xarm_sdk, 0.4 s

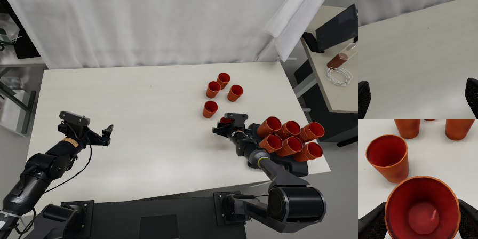R 329 -321 111, 71 -4 -71, -7 -100 -1, 67. L 283 202 241, 77 -27 -58, -34 -94 0, 98. Camera -1 2 865, 43 -13 -90, -7 -99 11
right.set_servo_cartesian([328.6, -321.2, 110.6, -179.4, -45.0, -4.4])
right.set_gripper_position(573)
left.set_servo_cartesian([282.9, 201.7, 240.9, -179.8, -54.5, -19.8])
left.set_gripper_position(839)

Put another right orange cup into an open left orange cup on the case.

right.set_servo_cartesian([288.3, -383.9, 222.0, -179.4, -44.1, -16.8])
right.set_gripper_position(222)
left.set_servo_cartesian([282.8, 201.7, 240.8, -179.8, -54.4, -19.9])
left.set_gripper_position(847)
